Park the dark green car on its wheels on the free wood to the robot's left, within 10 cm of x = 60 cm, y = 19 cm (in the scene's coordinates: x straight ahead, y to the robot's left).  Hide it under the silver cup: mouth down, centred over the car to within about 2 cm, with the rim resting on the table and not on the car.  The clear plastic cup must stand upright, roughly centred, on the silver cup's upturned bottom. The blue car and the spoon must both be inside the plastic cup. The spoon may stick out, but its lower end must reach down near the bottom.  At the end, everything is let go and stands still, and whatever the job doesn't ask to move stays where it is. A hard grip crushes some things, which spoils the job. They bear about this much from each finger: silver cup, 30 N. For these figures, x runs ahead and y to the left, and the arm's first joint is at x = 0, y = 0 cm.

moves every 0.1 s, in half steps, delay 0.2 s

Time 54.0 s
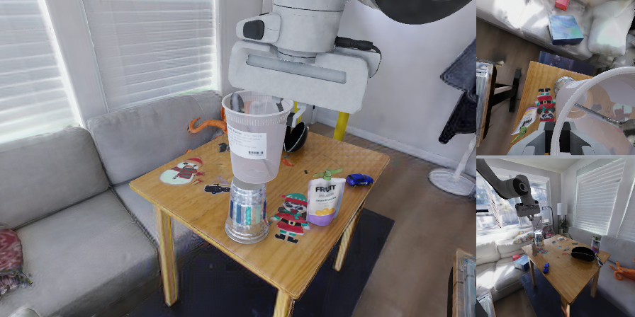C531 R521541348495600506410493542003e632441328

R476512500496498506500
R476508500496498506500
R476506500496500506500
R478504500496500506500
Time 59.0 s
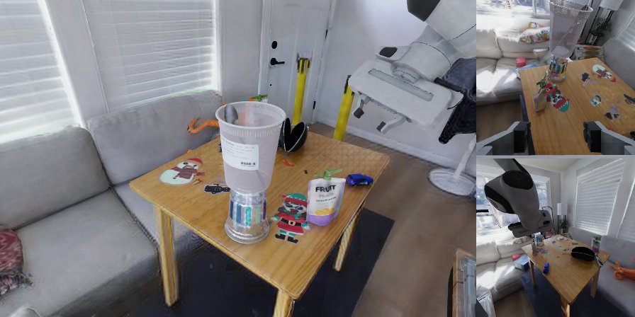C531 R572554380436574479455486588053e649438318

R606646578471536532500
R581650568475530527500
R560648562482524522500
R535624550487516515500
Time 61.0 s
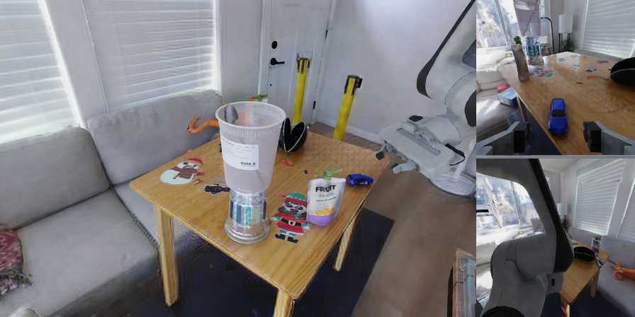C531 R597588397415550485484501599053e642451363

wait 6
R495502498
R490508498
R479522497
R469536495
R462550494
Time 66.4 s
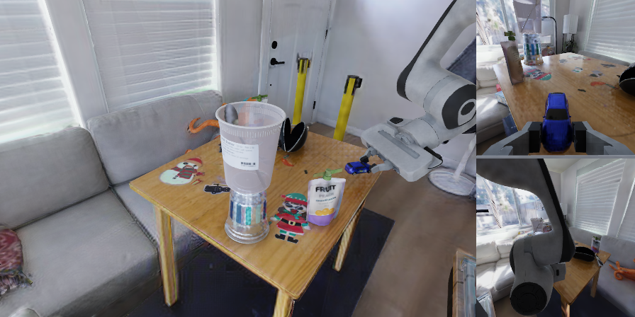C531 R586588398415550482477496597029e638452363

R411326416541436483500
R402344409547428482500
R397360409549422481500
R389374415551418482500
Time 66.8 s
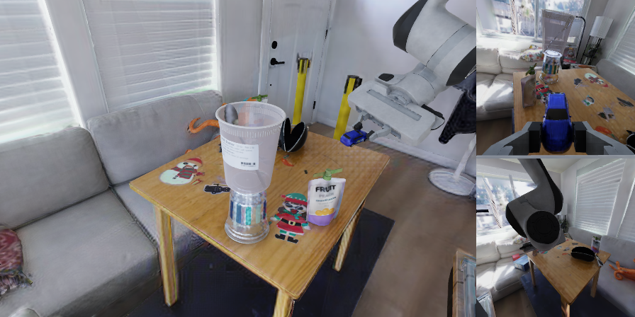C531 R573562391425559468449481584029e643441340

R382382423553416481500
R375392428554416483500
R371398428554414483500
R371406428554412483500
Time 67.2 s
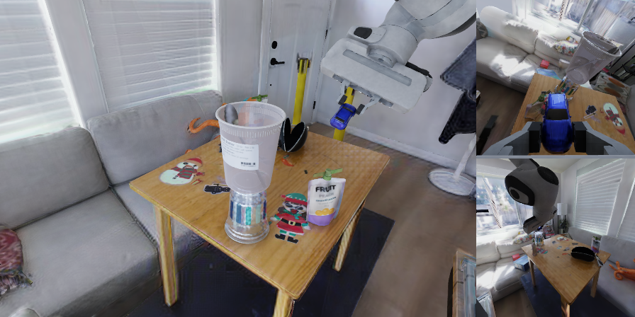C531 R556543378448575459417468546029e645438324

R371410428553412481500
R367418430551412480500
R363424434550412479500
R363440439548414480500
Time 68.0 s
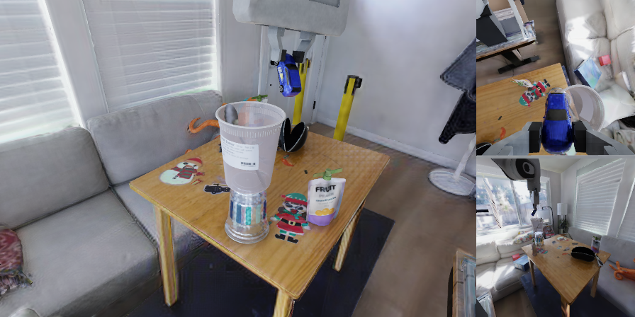C531 R519518357493599488419487443029e634440326

R455526488511476490500
R479520497506486493500
R491508500504492494500
R496496497505496496500
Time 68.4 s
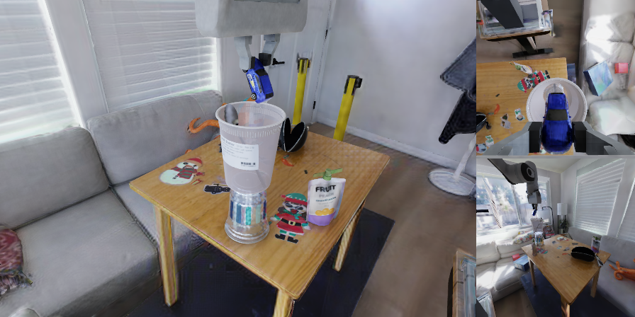C531 R508520353499600497432497427029e625444332

R499492494505498496500
R499492494505498496500
R501494493505498496500
R501494493
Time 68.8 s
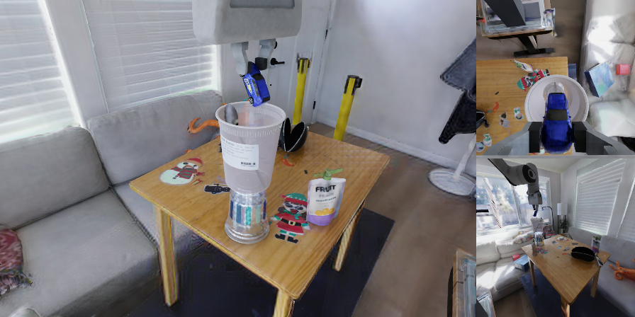C531 R507521354499600498433498425029e624445334

R500496496
hold
hold
hold
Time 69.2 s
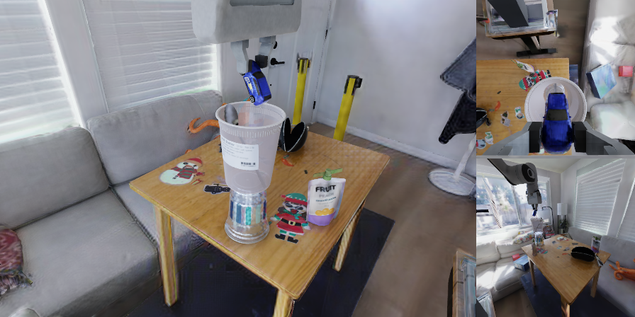C531 R507520353501600499435500424029e623445333

hold
hold
hold
hold
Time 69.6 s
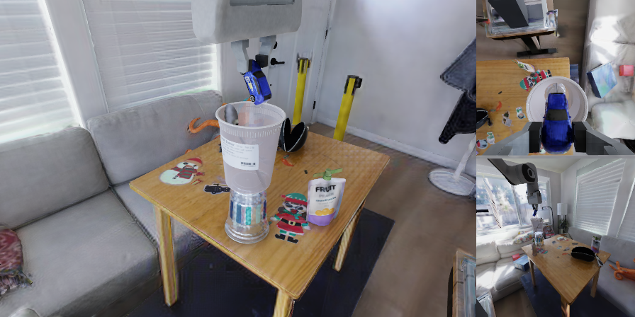C531 R507520353501600499434500425029e623445333

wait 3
R499508498
R499514498
R501530497
R501544497
R503562496
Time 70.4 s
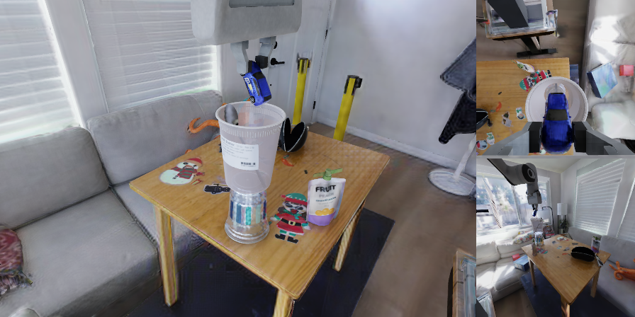C531 R507521353501600499434500425029e623445333

R503576496
R505584496
R505586497
R505580497
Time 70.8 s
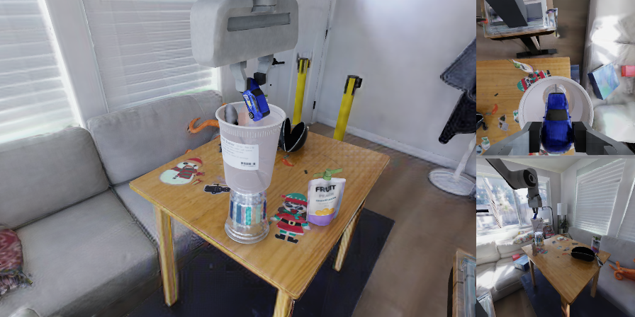C531 R507528352502600499434501425029e621446335

R504574500
R504562500
R504554500
R504542500
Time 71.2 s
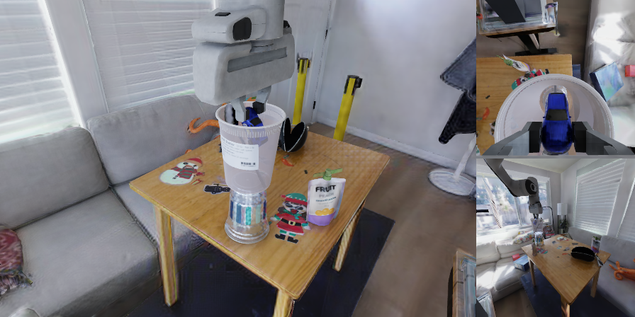C531 R507540352503600499434501425029e618448337

R506534499
R506524499
R506518499
R506510499
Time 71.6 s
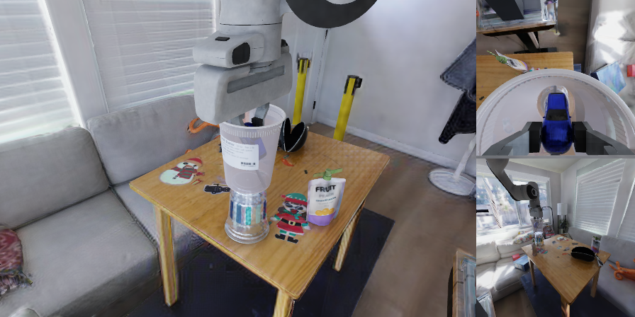C531 R507546352503600499434501425029e616449339

R506506499
R504504500
R504504500
R504504500
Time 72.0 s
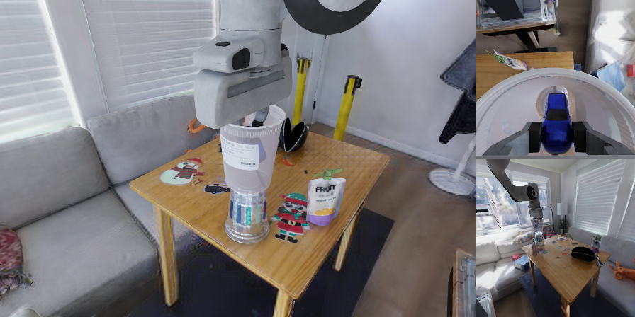C531 R507547352503600499434501425029e615450339

R506504499
R509502500
R507498501
R507494501
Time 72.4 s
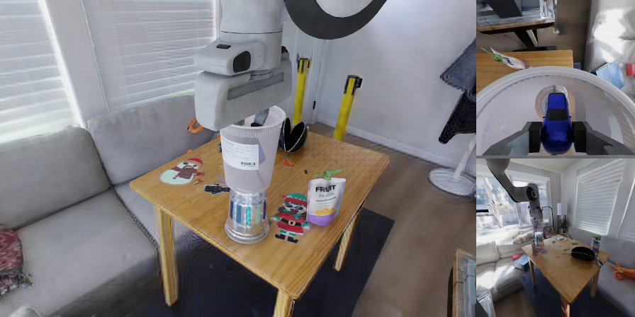C531 R507549352501600499434500425029e615450339

R505492502
R504492500
R503494501
hold
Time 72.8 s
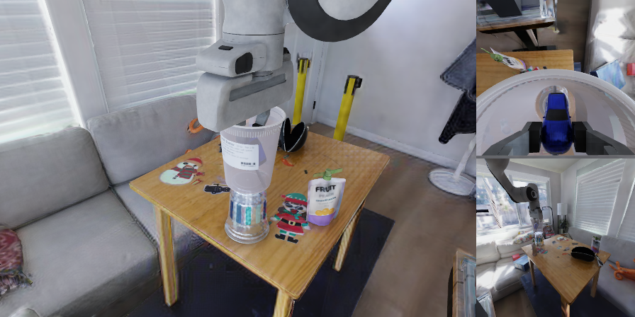C531 R507548352501600499434500425029e616449339

hold
hold
hold
hold
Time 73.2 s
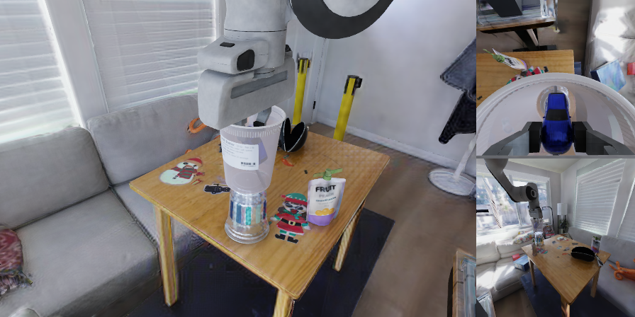C531 R508548352501600500434500425029e616449338

hold
R499498498498500501514
R501492497498500501509
R501492497498500501505
R501492497
R501494497
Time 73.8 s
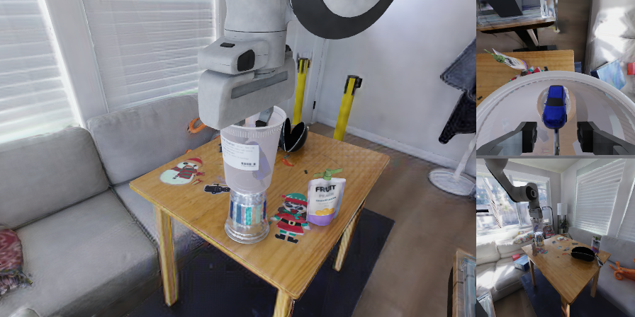C531 R508548352501600500434500425038e617449338

R501494497
R501490497
R501484497
R501466497
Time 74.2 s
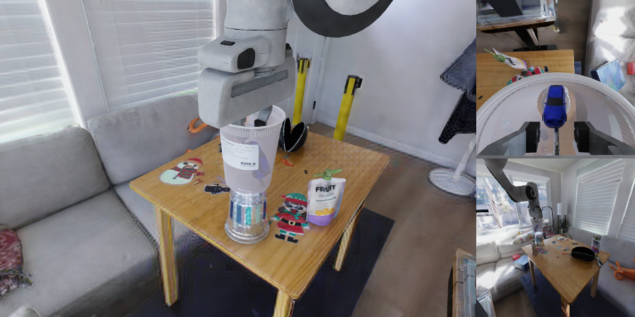C531 R508547352500600500434500425034e617449338

R501452497
R501422497
R498396496
R496384497
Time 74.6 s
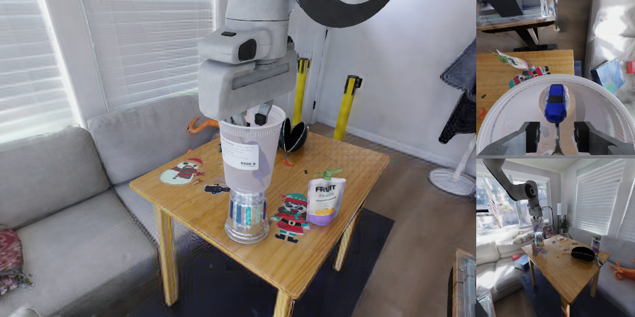C531 R508543353500600501433501425034e619447337

R496382495495498498500
R496406495495498498500
R494430496492496497500
R494464496492496497500
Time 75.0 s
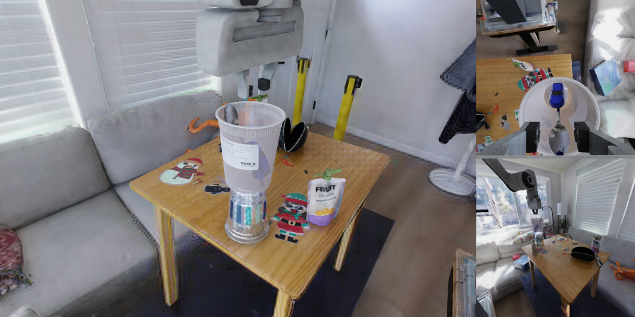C531 R508527353500600503432502426034e623445333

R492486497492496497500
R492498497492496497500
R492500497490496498500
R491500495490496498500
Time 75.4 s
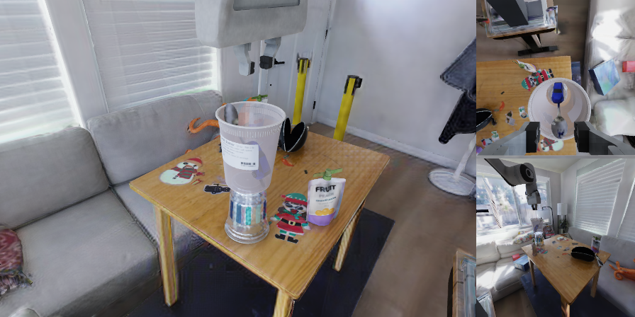C531 R509521353500600503432502426034e625444331

R491500495491496500500
R490500498493496499500
R488500499
R491502500
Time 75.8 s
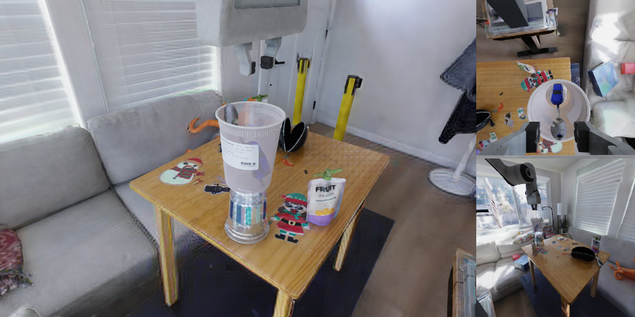C531 R509520352501600501433501426034e625444332

R491504500
R496502500
hold
hold
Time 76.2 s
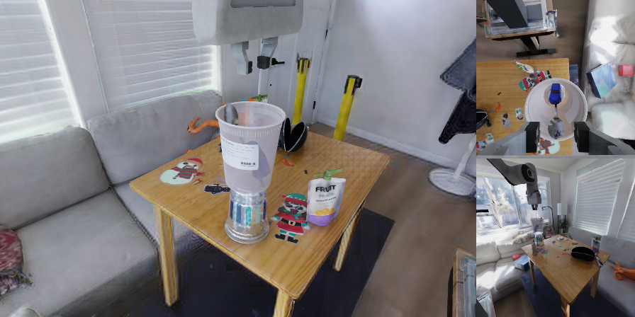C531 R508521352501600499434500425034e623444333

R504498498
R504498498
R504498500
R504498500
R504498500
R504498500
R504498500
R504498500
R504498500
R504498500
R504498500
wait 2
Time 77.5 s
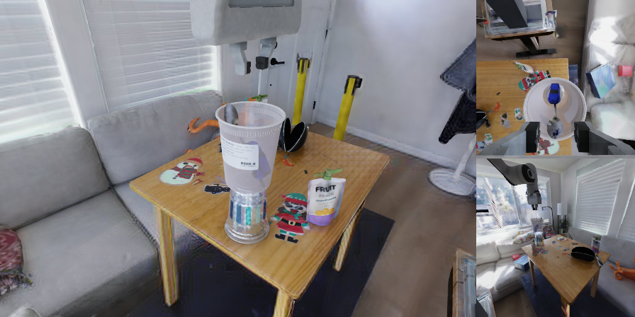C531 R507520352501600499434500425034e623445333

R503504501
R503504501
R503504501
hold
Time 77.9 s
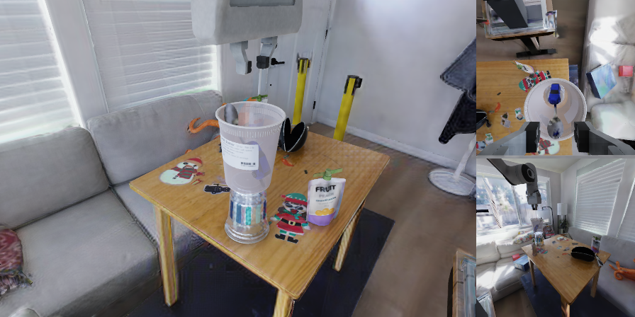C531 R508520352501600499434500425034e623445333

done
